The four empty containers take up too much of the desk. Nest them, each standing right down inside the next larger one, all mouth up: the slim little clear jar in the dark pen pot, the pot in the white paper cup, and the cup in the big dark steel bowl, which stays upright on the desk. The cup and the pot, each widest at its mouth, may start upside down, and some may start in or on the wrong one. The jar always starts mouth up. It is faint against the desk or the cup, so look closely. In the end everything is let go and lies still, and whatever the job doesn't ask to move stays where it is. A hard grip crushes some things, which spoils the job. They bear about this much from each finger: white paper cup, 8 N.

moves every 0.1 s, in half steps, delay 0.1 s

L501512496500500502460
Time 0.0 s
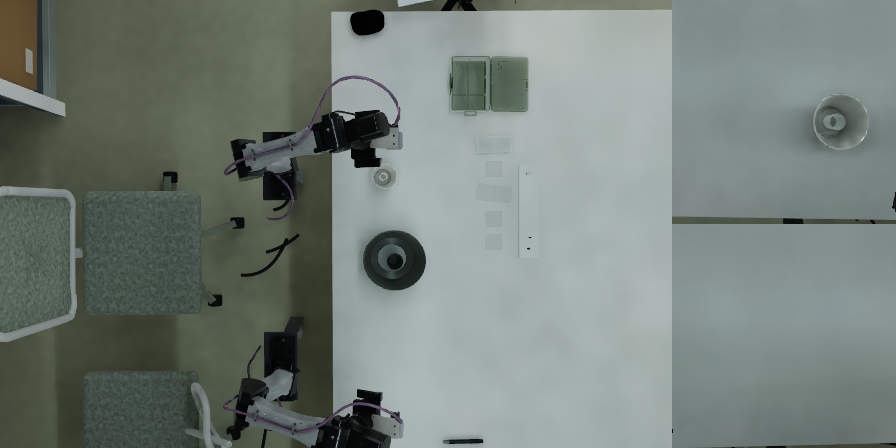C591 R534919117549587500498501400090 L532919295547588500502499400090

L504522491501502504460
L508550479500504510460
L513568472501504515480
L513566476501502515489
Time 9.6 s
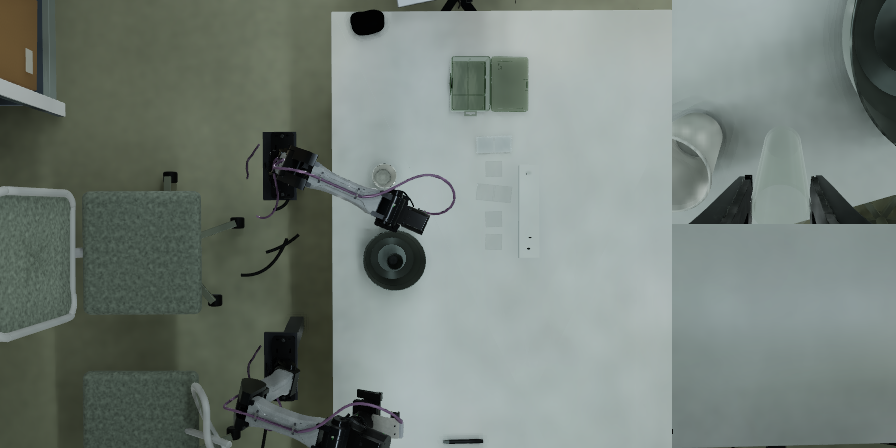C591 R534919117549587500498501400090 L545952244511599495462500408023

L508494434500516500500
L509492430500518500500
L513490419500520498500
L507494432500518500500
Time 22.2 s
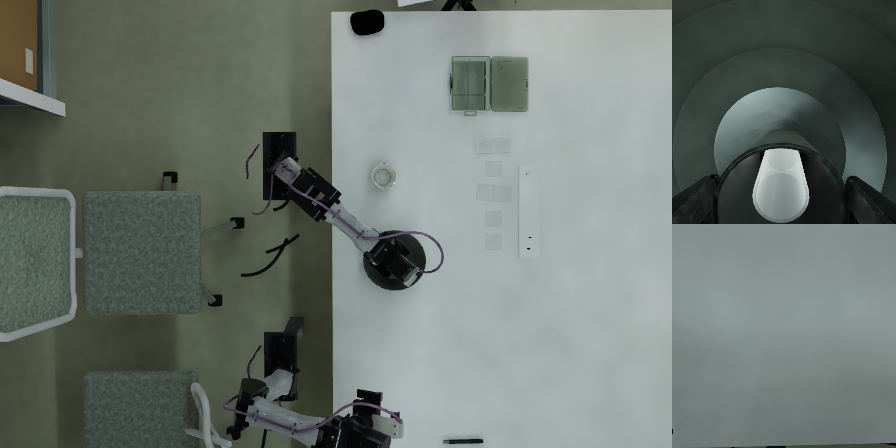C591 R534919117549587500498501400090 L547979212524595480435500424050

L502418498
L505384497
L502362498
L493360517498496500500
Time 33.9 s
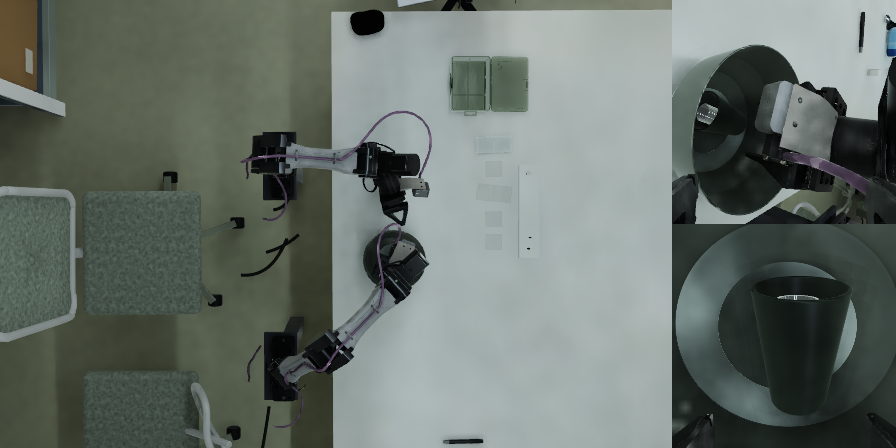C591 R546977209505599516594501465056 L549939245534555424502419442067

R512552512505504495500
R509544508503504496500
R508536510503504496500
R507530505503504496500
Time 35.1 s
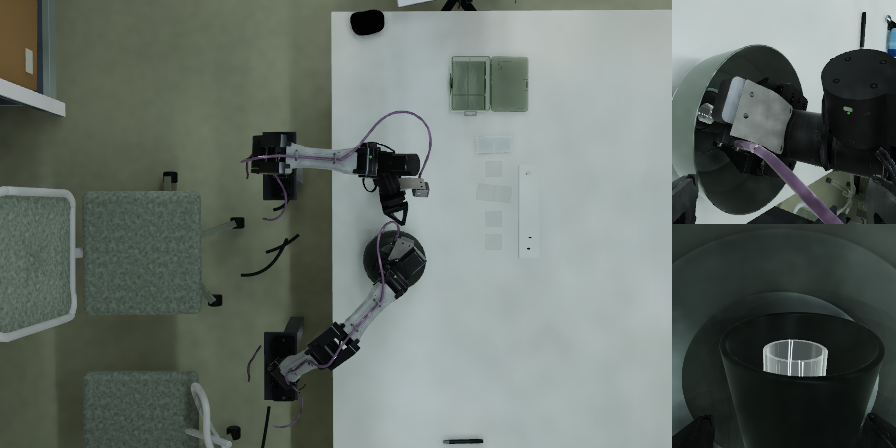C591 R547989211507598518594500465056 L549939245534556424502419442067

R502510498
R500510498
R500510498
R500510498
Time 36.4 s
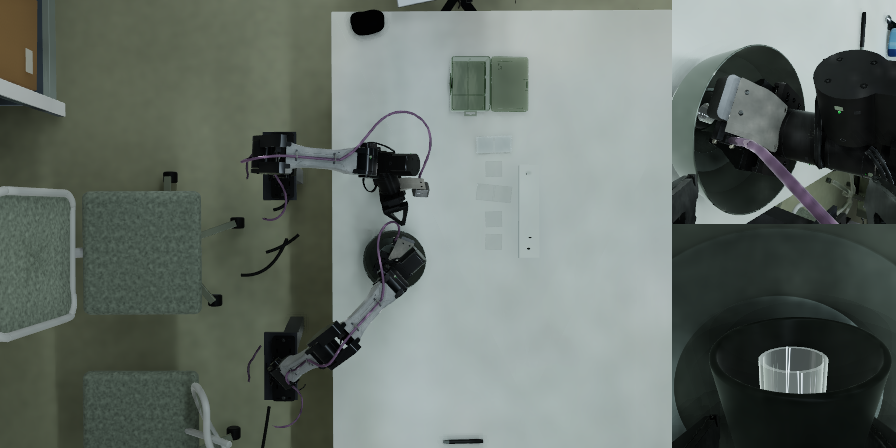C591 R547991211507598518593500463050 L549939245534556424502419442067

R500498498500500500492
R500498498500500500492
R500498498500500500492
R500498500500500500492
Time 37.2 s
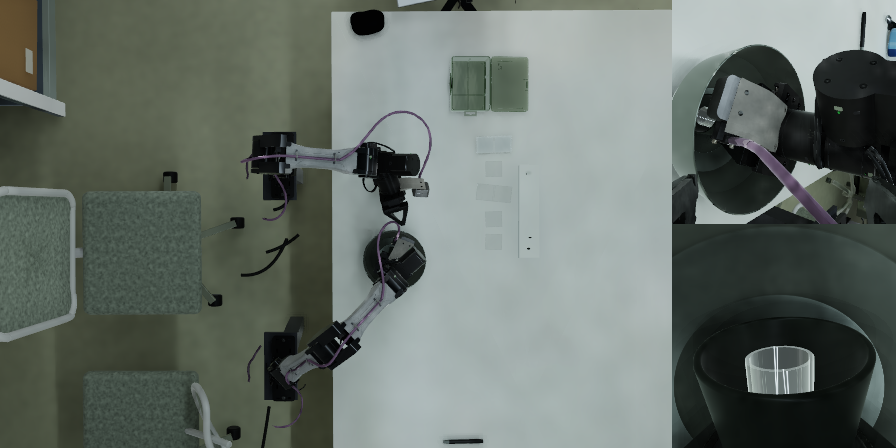C591 R547991211507598518593500463042 L549939245534556424502419442067

hold
R500498500
R500482500
R500468500
R502434500
R504400503
R507368505
R506348503505500495500
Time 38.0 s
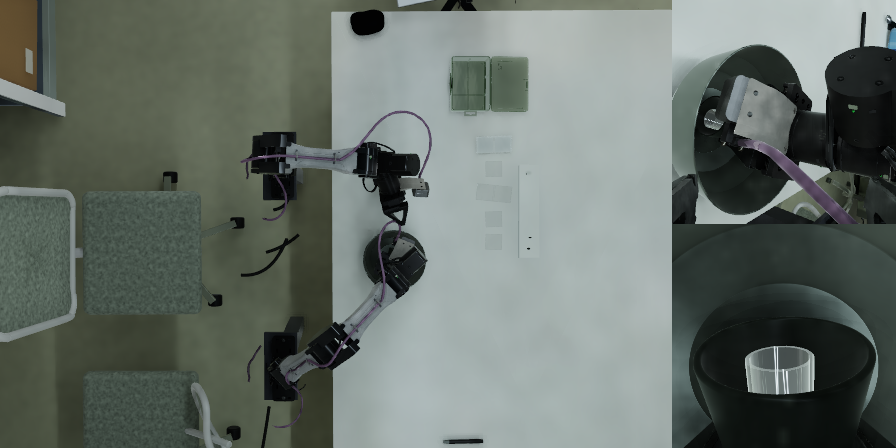C591 R547983211505598517593501463042 L549939245534556424502419442067

R501352506509496496500
R497368507513492496500
R495400517521484498500
R494422531529474497500
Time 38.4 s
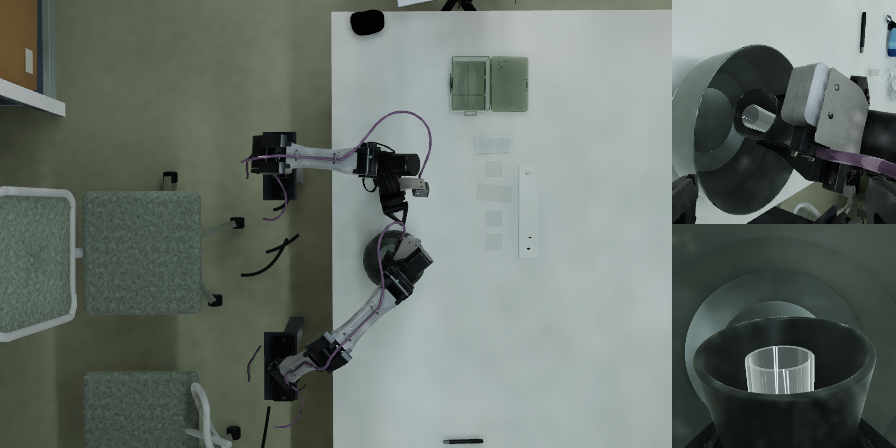C591 R549966214508597521594500465042 L549939245534556424502419442067

R497436546540468495500
R507436558549464491500
R513440551543472490500
R513442551541472487500
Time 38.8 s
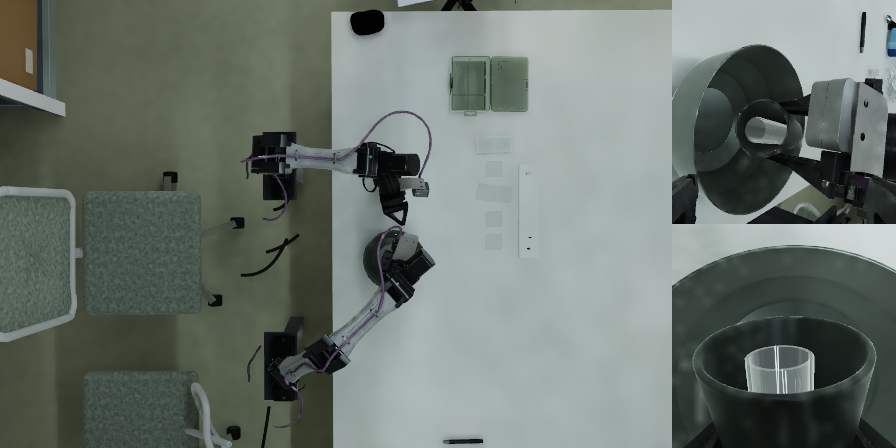C591 R548962219504593535597505477042 L549939245534556424502419442067

R511444551541472487500
R511446551541472487500
R509450538534478490500
R508450534531482490500
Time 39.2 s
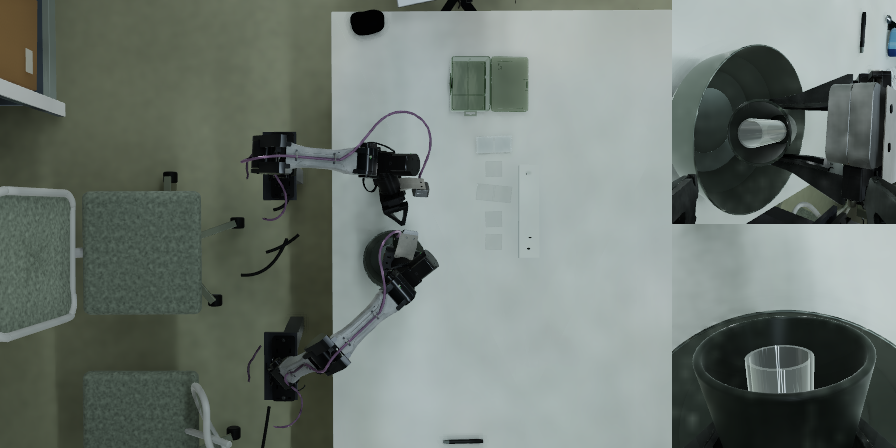C591 R549960224501588547599505488042 L549939245534556424502419442067

R506454532528484491500
R506454532528484491500
R508456532528484491500
R507458528526486491500
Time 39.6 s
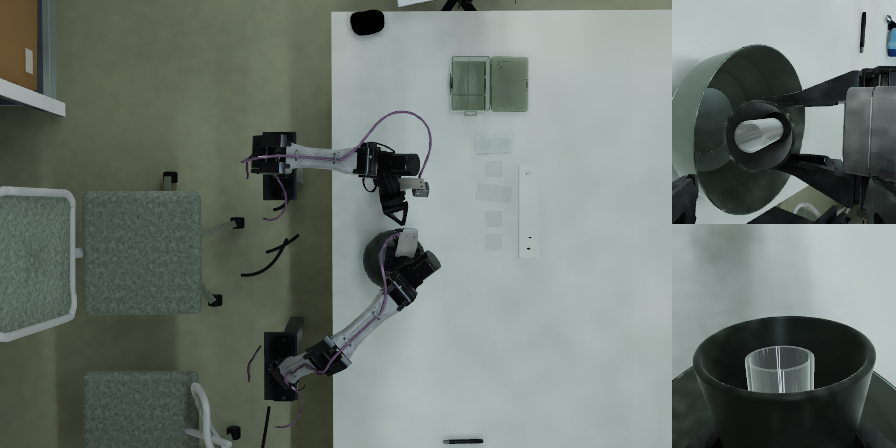C591 R549958227500584554600505493042 L549939245534556424502419442067

R507460526524486492500
R505464525524486492500
R506464522520488494500
R507468518518490493500
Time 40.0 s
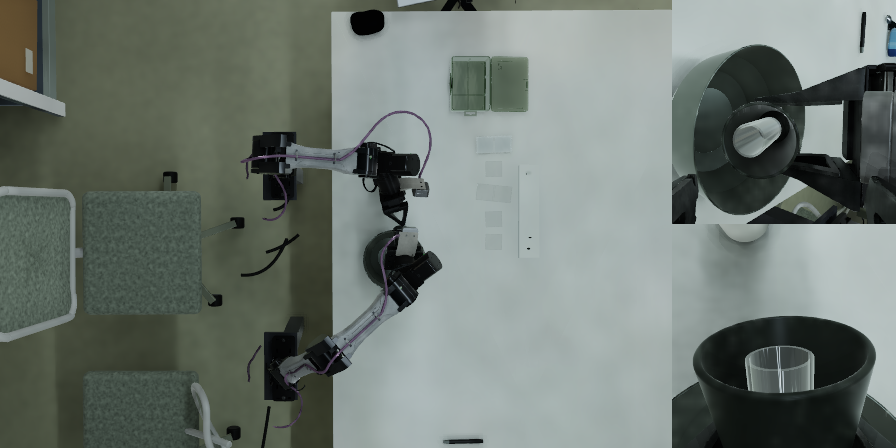C591 R550957229498581559600504497042 L549939245534556424502419442067

R508470514515492495500
R508472512513494494500
R508472512513496494500
R508472512511496494500
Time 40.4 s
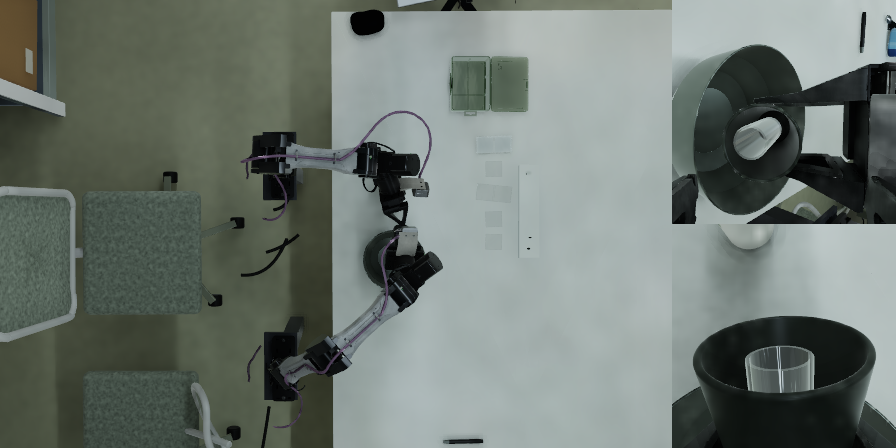C591 R550956230498580560600504499042 L549939245534556424502419442067

R506474511511496494500
R505478507509496496500
R503480505507498495500
R502484502
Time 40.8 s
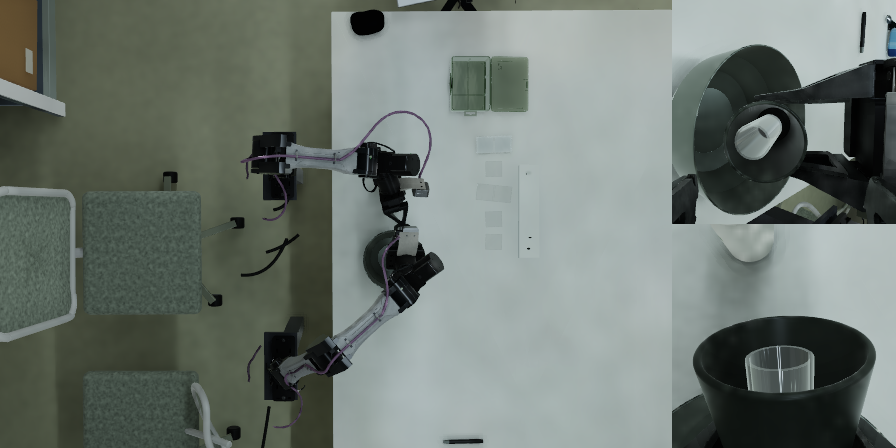C591 R550955231497578563600503501042 L549939245534556424502419442067

R502486502
R500488500
R498490500
R498492500
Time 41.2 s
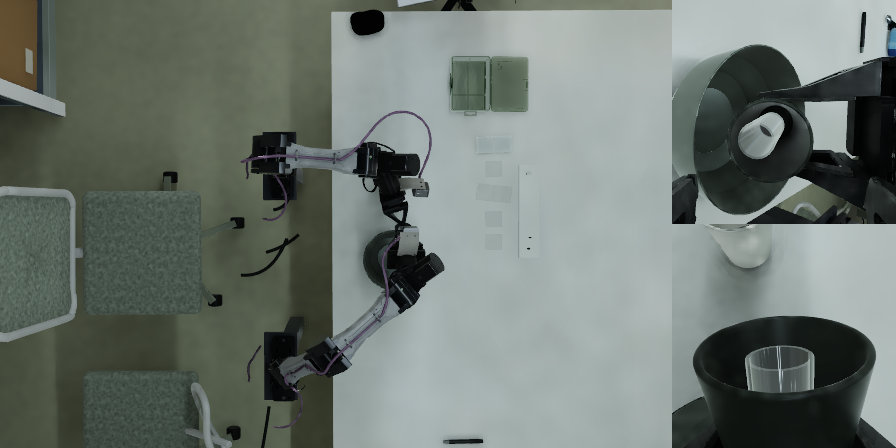C591 R551954231498577564600502501042 L549939245534556424502419442067

hold
hold
R500506500
R500506500
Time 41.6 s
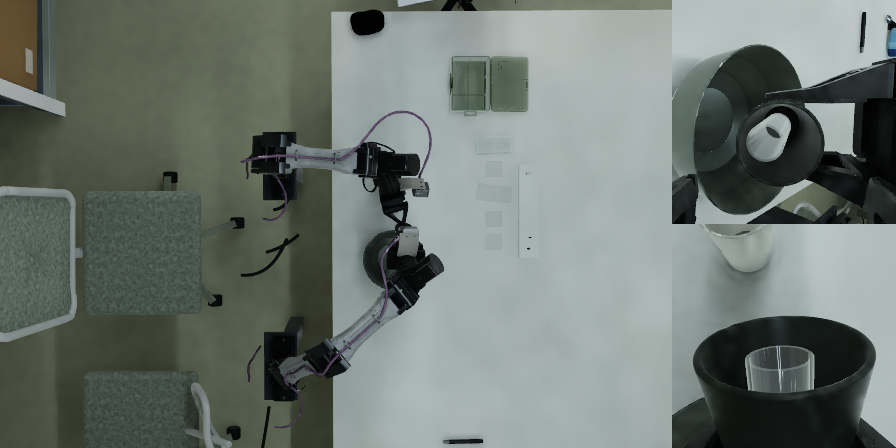C591 R551953231499576564600501501042 L549939245534556424502419442067

R500506498
R500506498
R500506498
R500506500
R500506500
R500504500
R500504498
R500504498 L501504494
R500504498 L504508489
R500504500 L508520477
R500504500 L514524470
R500504500 L518526469
R500504500 L521518475
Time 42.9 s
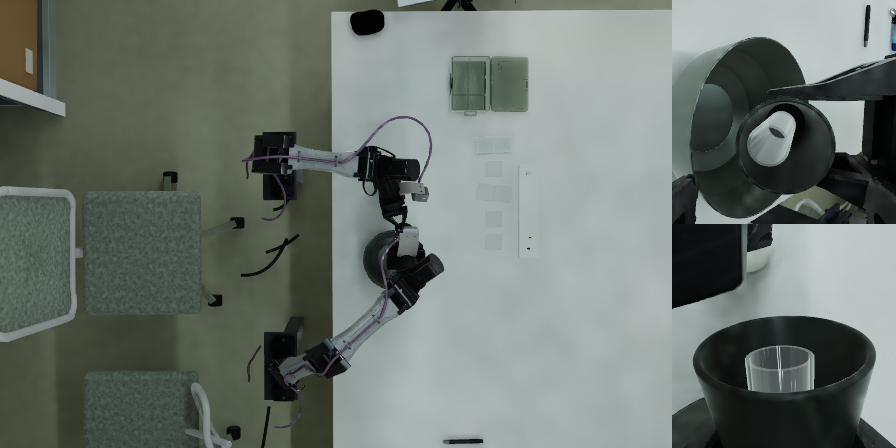C591 R551953231499576564600501501042 L549943241532557424503419441067

R500504498 L522512480499494496500
R500504498 L521508484499494496500
L519508485498496498500
R498504500 L517506487
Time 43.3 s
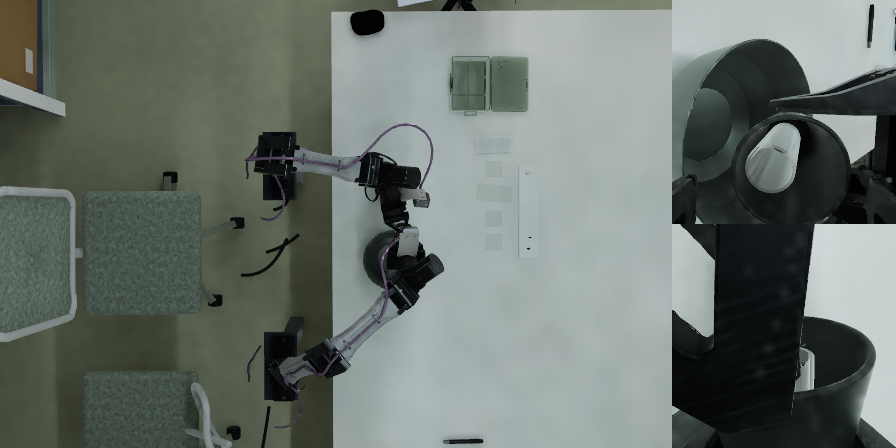C591 R551953231499576564600501501042 L550946238533556424502419441067

L514504490
L512504490
R500504498 L512506490
L510506492
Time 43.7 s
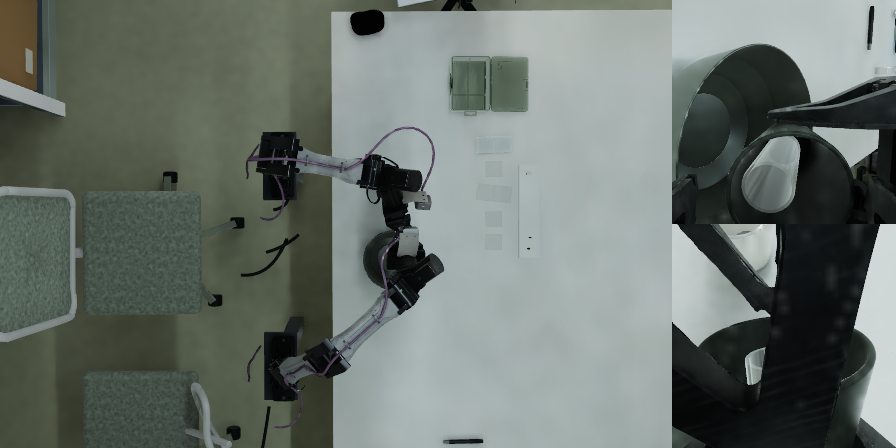C591 R551953231499576564600501501042 L551947237533556424502419441067

L509502496
L509498498
L508498500
L509498498
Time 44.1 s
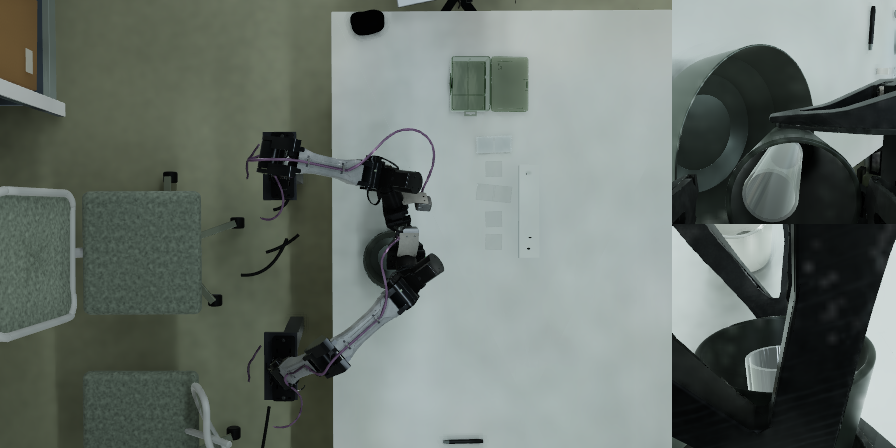C591 R551953231499576564600501501042 L551948236533556424502419441067

L506498499
L506498499
hold
hold
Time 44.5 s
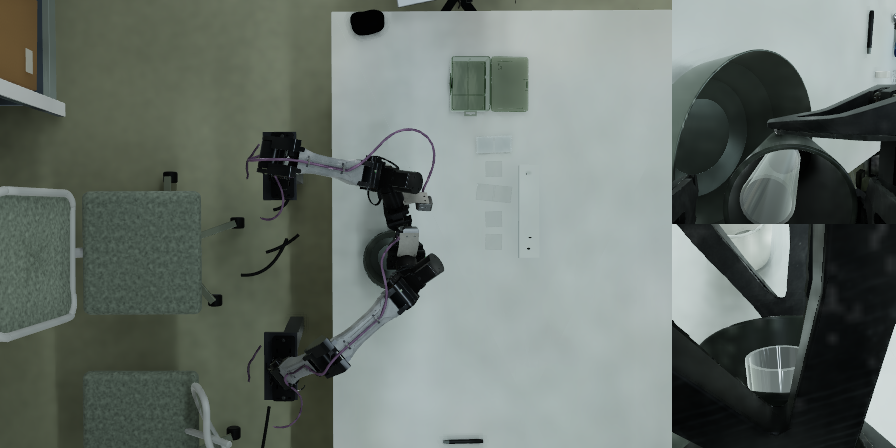C591 R551953231499577564600501501042 L552947236534556424503419441067

hold
hold
hold
L498500500500500500495
L498500500500500500495
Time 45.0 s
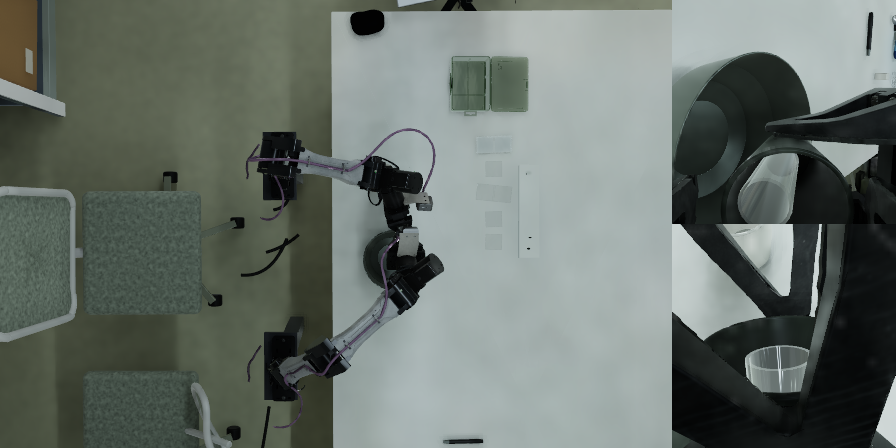C591 R551953231499577564600501501042 L553947236534556424503419442066

L498500500500500500492
L500500500500500500492
L500500500500500500492
L500500500500500500492
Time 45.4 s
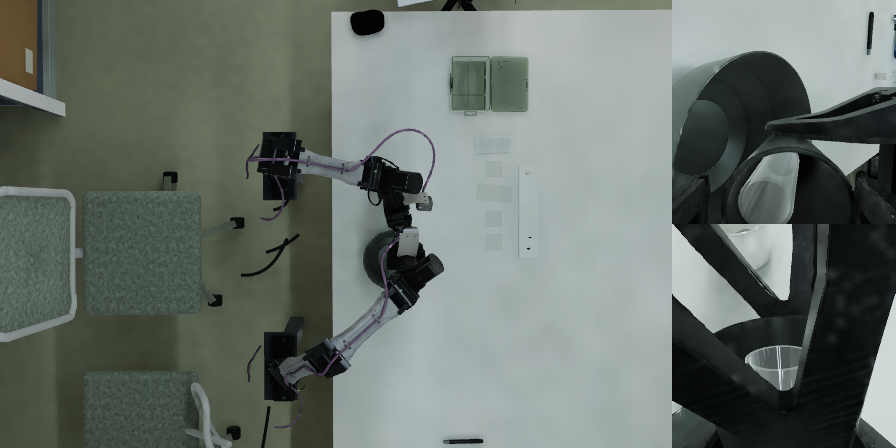C591 R551953231499577564600501501042 L552947236534556424503419442055

L500500500500500500492
L500500502500500500492
L500502502500498500492
L498502502500500500495
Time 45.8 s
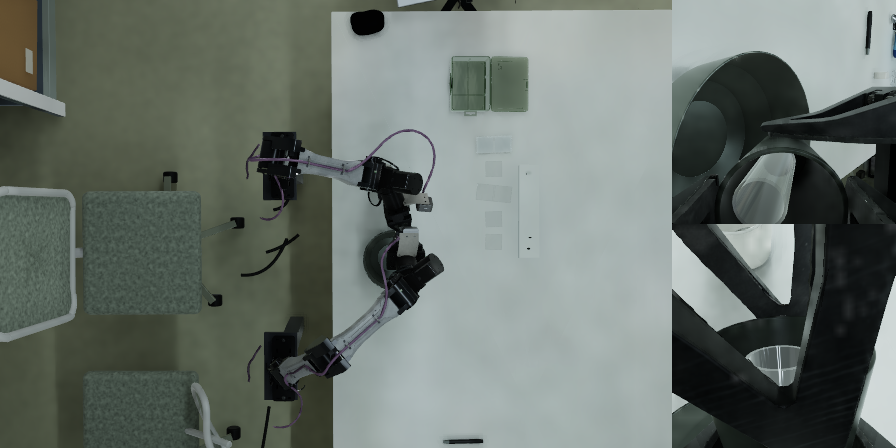C591 R551953231499577564600501501042 L552947235534555424502419442050

L498502502500500500495
L498500502500500500506
hold
R500498502500500500517
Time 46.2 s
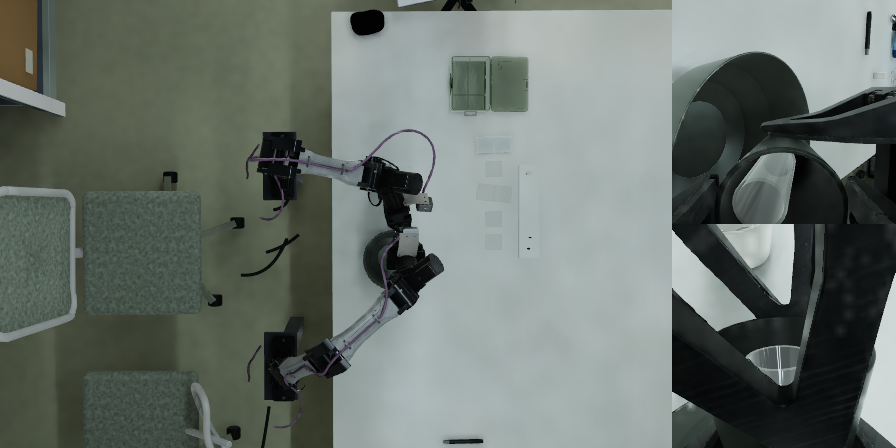C591 R551953231499577564600501501042 L553947235534555424502419442050

R500498502500500500517
R500498502500500500511
L502492498
L502492498
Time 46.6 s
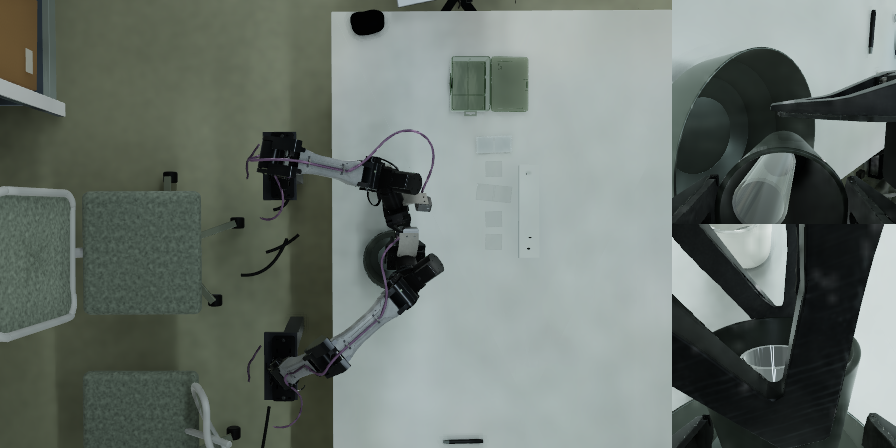C591 R551953231499577564600501501057 L552948236534556424503419441050

L502492498
R502496492 L502490502
R503494484 L503488505
R501488464 L499486514504500499500
R499482443 L499482526507502497500
R495476420500506502500 L494482544519502496500
R491464411500512500500 L489484557530504491500
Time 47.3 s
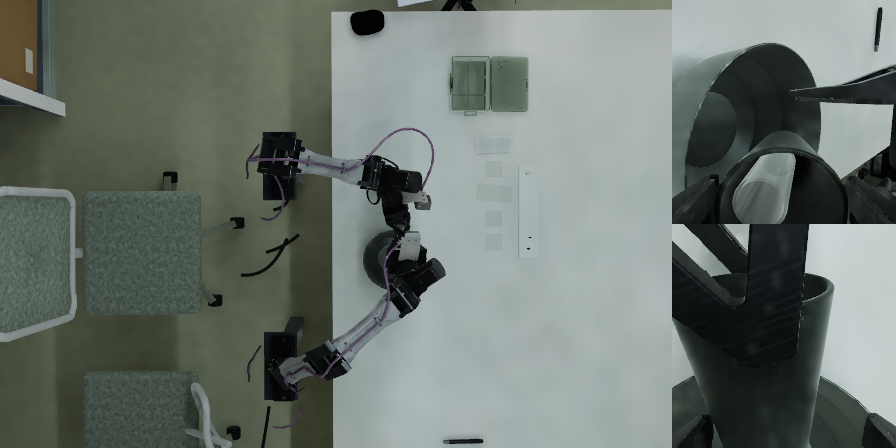C591 R552955224499578562600503498057 L551949239533559426505421439050

R484460413498524500500 L477494565542506492500
R483464419496532501500 L470504570550508493500
R489474420494544501500 L467514575556508496500
R497482420491550502500 L467518579560508497500
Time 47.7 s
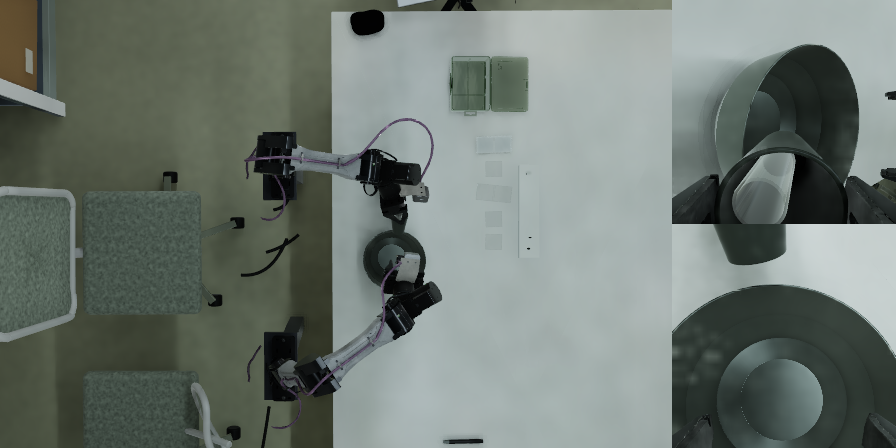C591 R549950211505580560599505485057 L548948248533572439500435424050

R500486416489556502532 L466518581562508498500
R504486415487560502532 L466516583562508496500
R504486415487560502517 L468514583562508496500
R502486415487560502500 L469512586562508496500
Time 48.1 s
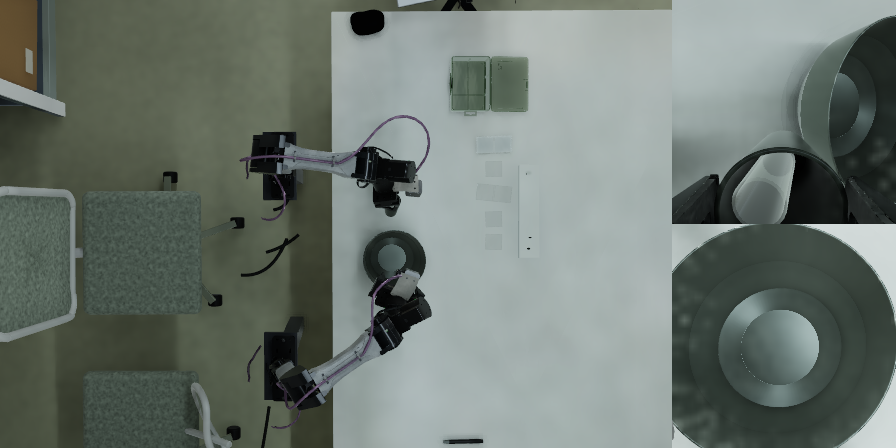C591 R547949198517584552591507459088 L543951258532586460496459409050

R503490411487562502500 L469514586562508496500
R499492408487562504500 L469516586562508498500
R496492406487562504500 L469518576555506498500
R493494409487558506500 L472520564547504501500
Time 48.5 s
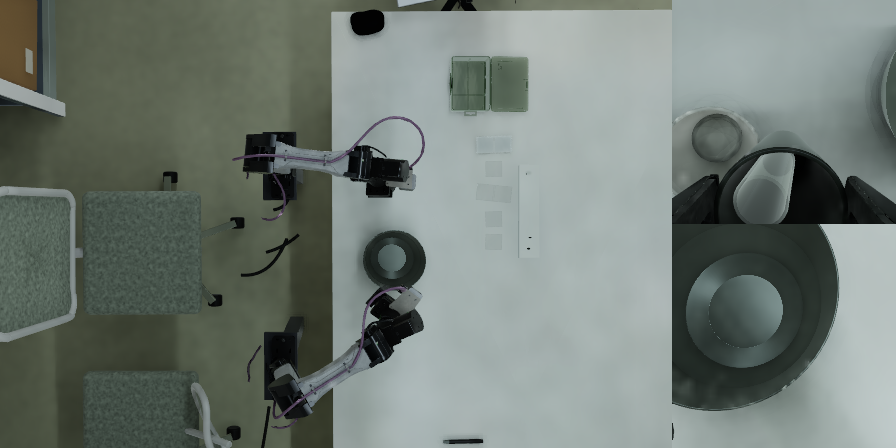C591 R547947186529587541576505435088 L540952269535592483491485402050

R493498429487546504500 L479516545534502502500
R492500437489540504500 L488508530522502502500
R490502443489536504500 L492504519514502503500
R490502443489532504500 L491504513510502502500
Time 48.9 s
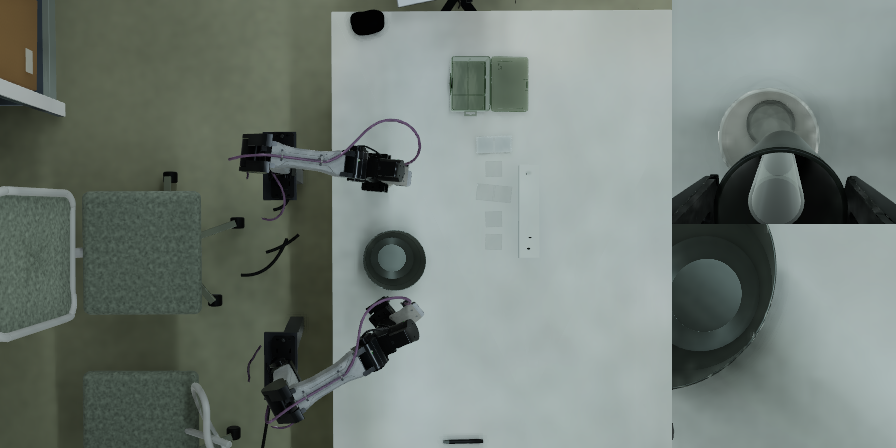C591 R547947178533589531562504421088 L538954274535594493490497401050

R491498449492530500500 L492504511508500502500
R491498460492522500500 L492504509506500501500
R491498464494520501500 L493504507
R494498466494518501500 L493504507
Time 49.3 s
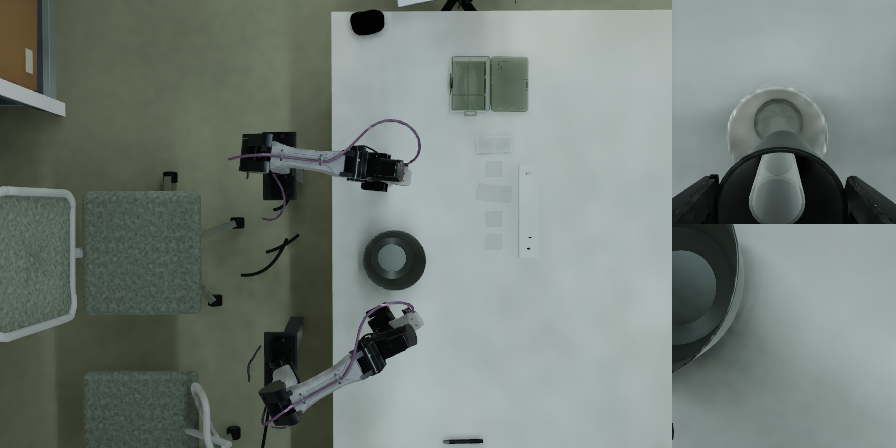C591 R546947174535590525553503415088 L538954275534594495490498401050

R494496466494518499500 L493502505
R492496466494518499500 L495502505
R494496468494514499500 L497500504
R493498472494512499500
